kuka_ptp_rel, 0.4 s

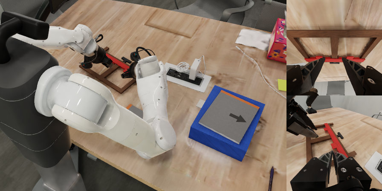R joints -63 -57 51 -90 19 37 32, 501 -43 77, 43 63 -65, 82 -57 0, 0. L joints 34 -49 -13 -98 69 -35 -56, 501 90 75, 48 -11 -87, 22 98 0, 50. Camera -346 -552 1009, 59 31 -74, 47 -88 0

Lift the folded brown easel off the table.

L: PTP_REL {A1 0.75, A2 -4.09, A3 1.59, A4 8.71, A5 4.84, A6 0.68, A7 5.94}
L: GRIP(45.6)
